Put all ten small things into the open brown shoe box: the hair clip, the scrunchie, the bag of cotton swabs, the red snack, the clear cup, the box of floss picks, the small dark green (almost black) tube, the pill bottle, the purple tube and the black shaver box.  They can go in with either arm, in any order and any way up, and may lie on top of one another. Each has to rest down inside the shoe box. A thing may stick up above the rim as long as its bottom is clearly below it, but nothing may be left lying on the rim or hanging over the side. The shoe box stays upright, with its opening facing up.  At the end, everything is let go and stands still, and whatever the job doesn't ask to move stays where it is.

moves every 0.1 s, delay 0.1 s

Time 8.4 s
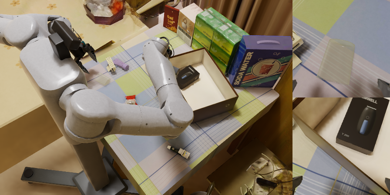C555 R521760459527591531588489454082e523699363 L433775483550585481464500407082e339685463

R449505457490478497500e511477487
R453501459491478496500
R451501459492479497500
R449502460493480497500
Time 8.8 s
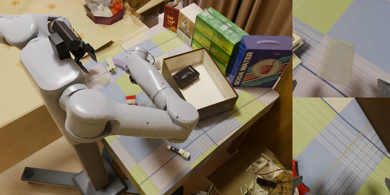C555 R500762442522594526597482485082e526693359 L433775483550585481464500407082e339685463

R452508463494483498500e504484507
R456512466495486499500e503483513
R471517476497491498500
R479524484498494499500
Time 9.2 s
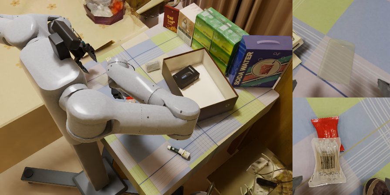C555 R483766429519595524598479505082e527690361 L433775483550585481464500407082e339685463

R488524490498497500500e498502510
R493521494e499496511
R502509500
R502503500
